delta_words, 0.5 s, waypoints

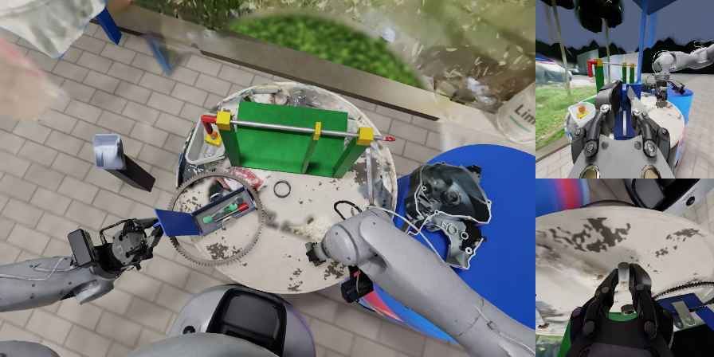R 125 789 39, -16 99 -7, -89 -17 -42, 17. L -223 623 83, 77 -49 42, 47 0 -88, 6. Camera 805, 0 96 28, 100 0 0

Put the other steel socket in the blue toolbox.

R right 5 up 60 tipaway 0 close 17 L right 0 tipaway 0 close 6
